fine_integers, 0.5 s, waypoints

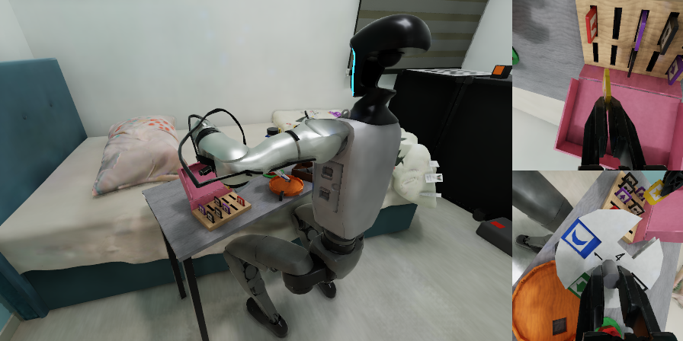R 225 38 207, -3 79 -62, 73 44 52, 15. L 259 238 201, 34 -26 -91, -3 96 -28, 4. Camera -272 501 563, 70 -51 -49, -59 -81 0
22532,3792,20681,-9898,-23292,-11167,1494,25948,23802,20081,-1122,27743,-3918,366

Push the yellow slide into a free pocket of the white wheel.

22528,3796,20678,-9890,-23287,-11169,0,23628,13601,26595,-24,25608,-11675,0
